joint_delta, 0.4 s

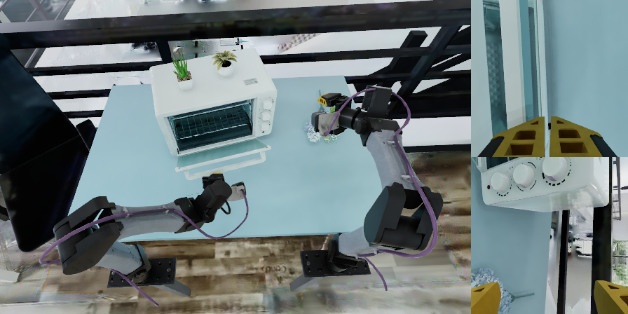R joints -13 84 71 -23 -42 -105, 418 -292 274, 73 52 -45, 47 9 88, 61. L joints -61 85 36 12 -41 54, 272 49 126, 87 -21 -45, -47 -7 -88, 0. Camera -140 -4 893, 54 0 -84, -4 -100 -2

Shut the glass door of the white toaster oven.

R500500500500500500499 L597508537521604562500
